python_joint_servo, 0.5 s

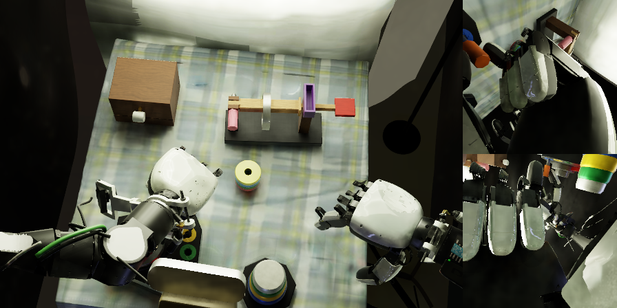R joints -71 -46 64 -26 77 -34, 319 -204 61, -39 65 -65, -70 -67 -25, 80, tips 40 125 69, 41 18 77, 27 75 4, 41 71 -10, 53 70 -27. L joints 29 -65 32 92 53 -21, 355 63 63, -3 -6 -100, 92 -39 0, 17, tips 20 -92 80, 19 -48 81, 19 -74 17, 37 -73 8, 51 -74 -6. Camera 11 -50 1016, 43 4 -90, 8 -100 0
right.servo_j([-1.248, -0.795, 1.111, -0.450, 1.340, -0.601])
right.gripper.move(0.080)
right.move_thumb(0.040, 0.125, 0.069)
right.move_index(0.041, 0.018, 0.077)
right.move_middle(0.027, 0.075, 0.004)
right.move_ring(0.041, 0.071, -0.010)
right.move_little(0.053, 0.070, -0.027)
left.servo_j([0.500, -1.130, 0.558, 1.611, 0.917, -0.366])
left.gripper.move(0.017)
left.move_thumb(0.020, -0.092, 0.080)
left.move_index(0.019, -0.048, 0.081)
left.move_middle(0.019, -0.074, 0.017)
left.move_ring(0.037, -0.073, 0.008)
left.move_little(0.051, -0.074, -0.006)

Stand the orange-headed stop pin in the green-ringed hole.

right.gripper.move(0.077)
right.move_thumb(0.040, 0.126, 0.069)
left.servo_j([0.359, -1.084, 0.485, 1.455, 0.952, -0.229])
left.gripper.move(0.000)
